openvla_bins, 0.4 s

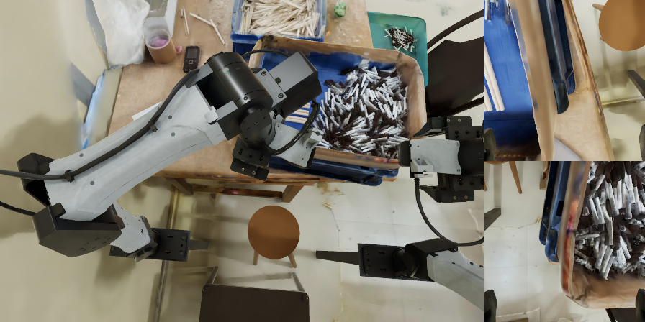R 350 0 480, -11 7 99, -3 -100 6, 97. L 46 -32 510, 21 17 96, -31 94 -10, 98. Camera 729, -3 -33 -94

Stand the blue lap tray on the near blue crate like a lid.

128 128 128 129 128 128 255 128 128 128 128 129 128 255
